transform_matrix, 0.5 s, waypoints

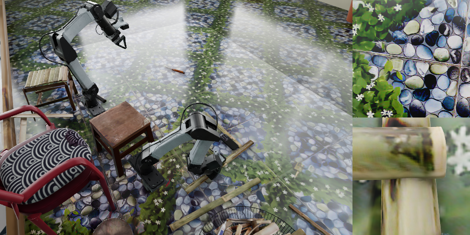R 333 -436 17, 69 1 -72, -2 -100 -3, 31. L 272 333 461, 46 0 -89, -1 -100 -1, 98. Camera -249 -813 1072, 45 55 -71, 77 -63 0
right matrix: 0.720 -0.022 0.694 0.333 -0.040 -0.999 0.010 -0.436 0.693 -0.035 -0.720 0.017; gripper: 0.031
left matrix: 0.888 -0.015 0.459 0.272 -0.016 -1.000 -0.002 0.333 0.459 -0.005 -0.888 0.461; gripper: 0.098

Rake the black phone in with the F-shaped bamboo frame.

right matrix: 0.729 0.023 0.684 0.281 -0.015 -0.999 0.050 -0.427 0.684 -0.047 -0.728 0.019; gripper: 0.000
